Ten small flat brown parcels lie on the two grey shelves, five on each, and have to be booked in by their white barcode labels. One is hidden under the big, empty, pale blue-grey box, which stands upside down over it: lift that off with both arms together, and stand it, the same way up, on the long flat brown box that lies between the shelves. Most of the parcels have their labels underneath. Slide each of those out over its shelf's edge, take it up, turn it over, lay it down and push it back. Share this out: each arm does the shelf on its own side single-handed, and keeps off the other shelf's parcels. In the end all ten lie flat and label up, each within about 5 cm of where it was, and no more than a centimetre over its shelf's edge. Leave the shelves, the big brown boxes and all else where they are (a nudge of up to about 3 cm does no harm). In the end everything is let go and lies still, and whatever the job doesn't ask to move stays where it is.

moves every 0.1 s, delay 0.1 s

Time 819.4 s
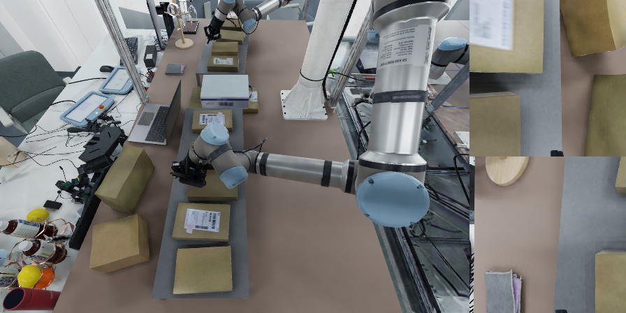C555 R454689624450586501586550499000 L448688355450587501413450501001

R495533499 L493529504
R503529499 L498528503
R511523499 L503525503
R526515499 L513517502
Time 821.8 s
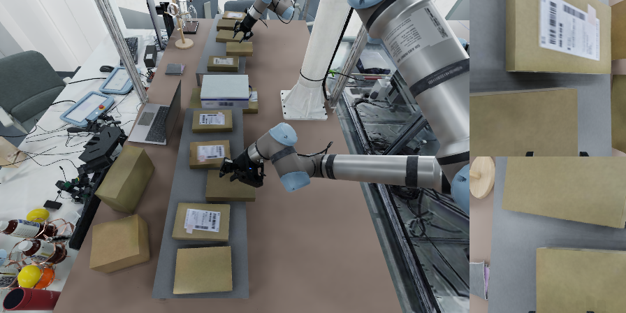C555 R506685624442581501581558499058 L495684355441581501419441503053

R571504498499500510522 L574502500501500509529
R548520498499499508509 L549519501502501508514
R530535498499499507507 L529535502502501507508
R516540499500499505500 L514540503502501506500
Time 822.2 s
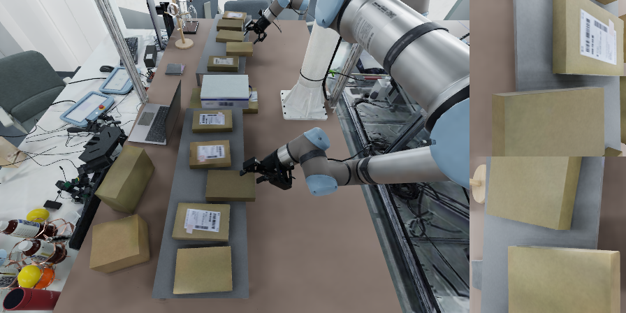C555 R524686624435576501576565499087 L514686354435576500424435502086

R507541500500500504500 L506542501501501504500
R503530499 L502532502501500503500
R501520499 L501521502
R501511499 L500512502
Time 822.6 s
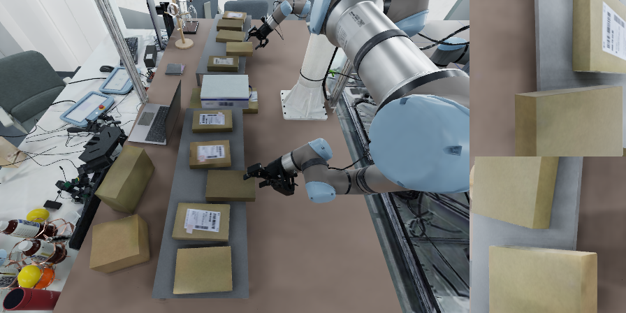C555 R527695624432574501574568499087 L516695354432574502427432502088

R501506500 L500506501
R501503500 L500503501
L501502501
hold
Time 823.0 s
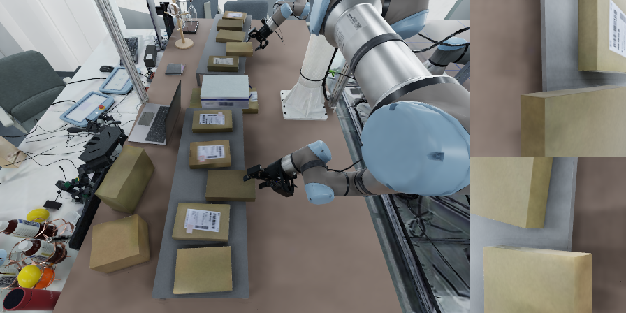C555 R527697624432573501573568499087 L516697354432573502427432502088

hold
hold
hold
hold
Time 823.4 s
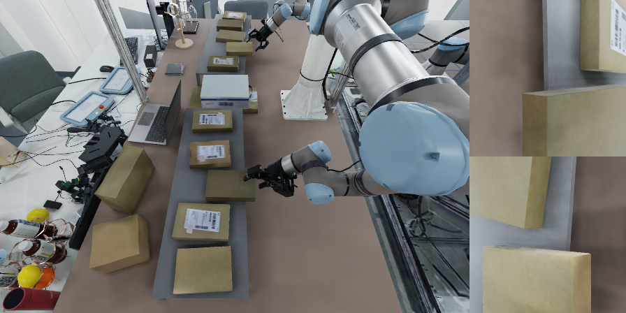C555 R527697623432573501573568499087 L517697354432573502427432502088

R497504500500499504500 L498503498500500504500
R495508499500499508500 L496507497500500508500
R487514499500499513500 L489513496500500513500
R480519499500500517500 L482517496500500517500
R478518499500500517500 L478516498500500517500
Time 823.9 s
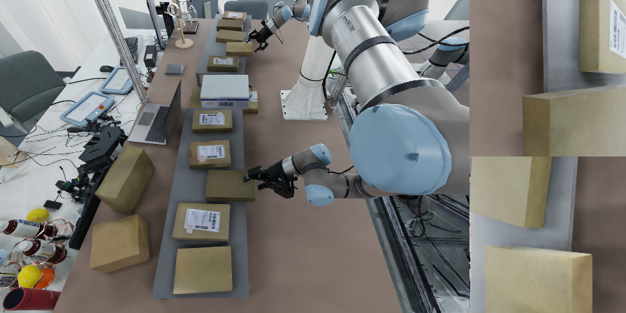C555 R526699623428569501569572499087 L515699354428569502431428501088

R477516500500500516500 L477514499500501516500
R483511500500500511500 L482510500500501511500
R488507500500500507500 L488506500500500507500
R497500500500500504460 L495498500500500504460
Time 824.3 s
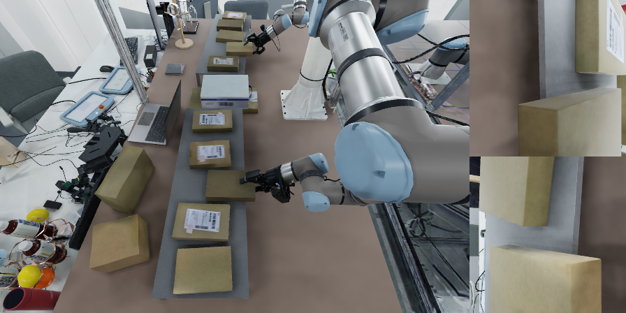C555 R521703623420560500560580499087 L511702353420559502441420502088

R503493500500500502460 L502491500500500502460
R504478500500500501460 L503475499500500501460
R504464501 L503461499
R498450501501500500460 L497447499500500500460
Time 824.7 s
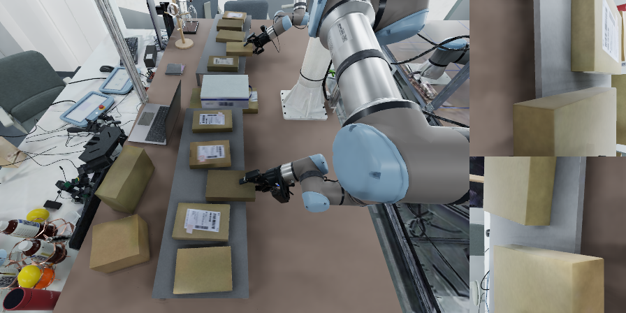C555 R521702623418558500558582499067 L510701354418557502443418502071

R493441501501500500460 L492438499500500500460
R487435501501500500460 L486432500500500500460
R481430501500500500460 L480428500500500500460
R483433501504497500460 L483431500497502500460
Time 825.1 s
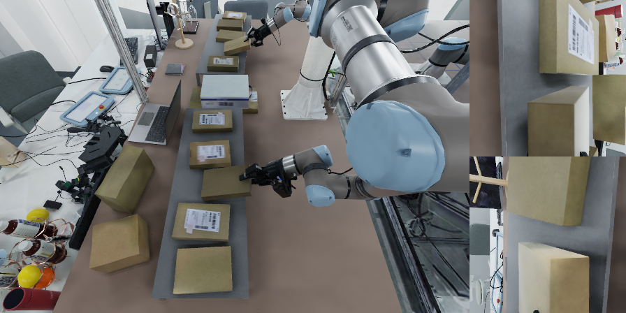C555 R519689623418558500558582499040 L509687354418557502443418502044

R487437501508495500462 L487435500495504500460
R492439501524484500466 L492439500479515501462
R496441501538473500468 L496443500464525501464
R498450501553463500468 L498452500449536501464
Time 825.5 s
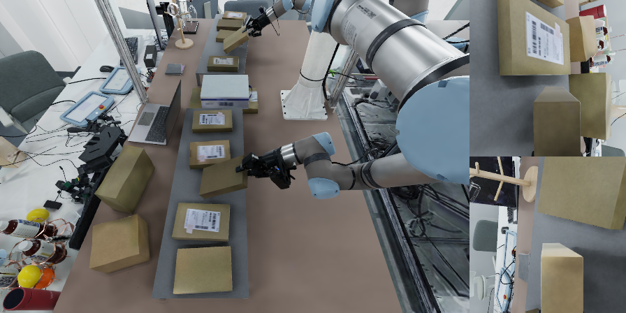C555 R516673623418558500557581509032 L505672354418557502443418509037

R499459501563456500468 L499459500439543502464
R500472501568452500490 L500472500432547502490
R500483501572450500490 L500481500429550502490
R500490502573449500490 L500489500426552502490
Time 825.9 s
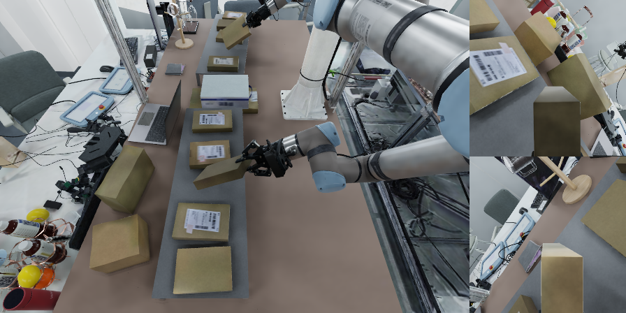C555 R516663623418557500545564562032 L505662354418557502455434561037

R500494502575448500490 L500493500424553502490
R500496502576447500490 L500496500422554502490
R500498501577446500490 L500497500420556502490
R500498501578446500490 L500497500419557502490
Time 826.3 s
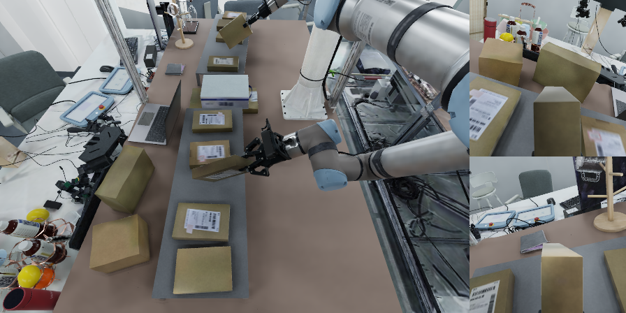C555 R516661623418557500511516598032 L505660354418557502489480597036

R500498501579445500490 L500498500417558502490
R500502500580444500490 L500501500416559502490
R501506501581443500490 L500504500414560502490
R501516500581444500490 L500513500414559502490
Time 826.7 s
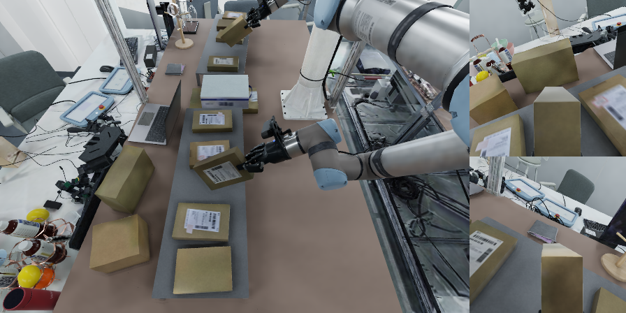C555 R516661623418557500472460587032 L505660354418557502528536589036

R500526501580444500490 L500522500415559502490
R500528500569452500490 L500524500426551502490
R500528500558460500490 L500525500437544502490
R500521500541471500490 L500519500455531501490
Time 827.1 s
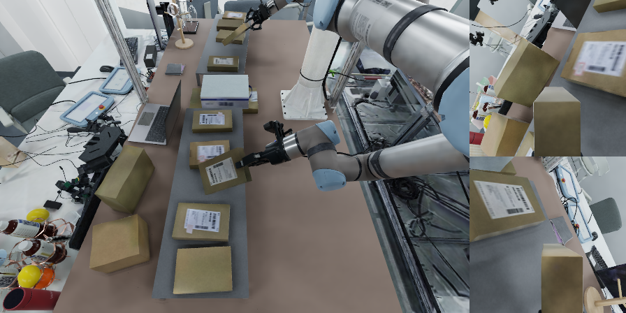C555 R516665623418557500446423535032 L505663354418557502554576536036

R500514500525482500490 L500513500472520501490
R500508500513491500490 L500507500485510500490
R500504500506496500490 L499503500493505500490
R500502500503498500490 L499502500497502500490
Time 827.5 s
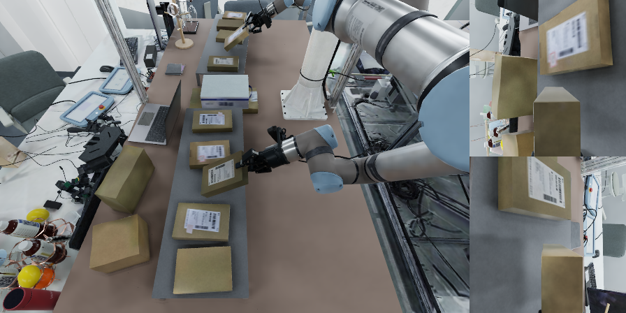C555 R516669623418557500443418503032 L505667354418557502557582501036

hold
hold
hold
hold
